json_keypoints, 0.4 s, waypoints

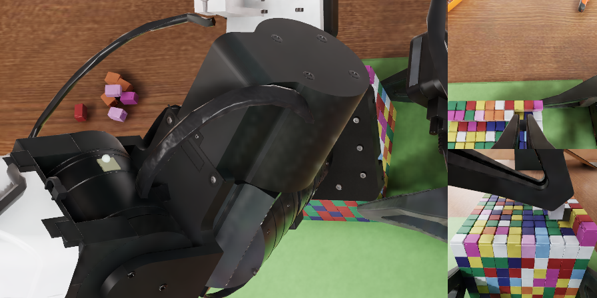R 326 10 28, -2 99 -14, 100 2 0, 81. L 340 31 88, 74 0 -67, 0 -100 0, 6. Camera 25 -203 698, 37 41 -83, 18 -91 -37
{"right": {"points": [329.1, -109.0, 44.6, 276.0, 8.7, 28.4, 376.5, 11.0, 28.1]}, "left": {"points": [250.8, 31.0, 168.0, 340.1, 17.9, 87.9, 340.0, 44.0, 87.8]}}

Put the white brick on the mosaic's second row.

{"right": {"points": [329.0, -108.9, 44.5, 277.2, 8.9, 28.5, 375.5, 11.0, 28.1]}, "left": {"points": [255.8, 33.1, 166.1, 345.0, 21.7, 85.8, 344.9, 44.4, 85.7]}}
